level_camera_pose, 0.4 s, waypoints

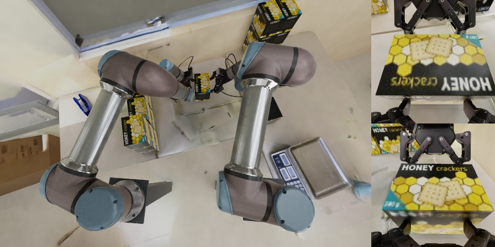R 119 1082 596, -64 77 -2, -3 0 100, 88. L 11 1089 589, 52 86 2, 2 1 -100, 88. Camera 1175, -4 96 29, 100 4 0
R530770399436577498497500600088 L503772397552586502502501400088

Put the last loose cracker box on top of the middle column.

R526766396436577498496500600088 L502766394552585503502502400088
